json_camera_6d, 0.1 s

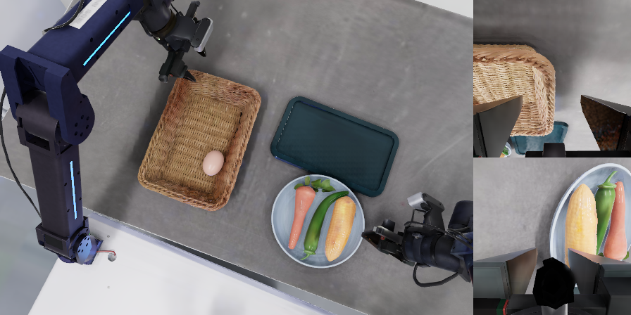R 275 164 704, -48 4 88, -81 -41 -42, 34. L -86 -200 755, 39 35 85, 32 -92 24, 60. Camera 776, -1 -24 -97
{"right": {"position": [0.275, 0.164, 0.704], "rotation": [-0.341, 0.912, -0.228, -0.808, -0.408, -0.425], "gripper": 0.034}, "left": {"position": [-0.086, -0.200, 0.755], "rotation": [-0.864, -0.177, 0.472, 0.317, -0.919, 0.236], "gripper": 0.060}}

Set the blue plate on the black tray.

{"right": {"position": [0.272, 0.163, 0.713], "rotation": [-0.351, 0.908, -0.228, -0.805, -0.417, -0.421], "gripper": 0.034}, "left": {"position": [-0.086, -0.200, 0.755], "rotation": [-0.863, -0.178, 0.473, 0.317, -0.919, 0.235], "gripper": 0.060}}
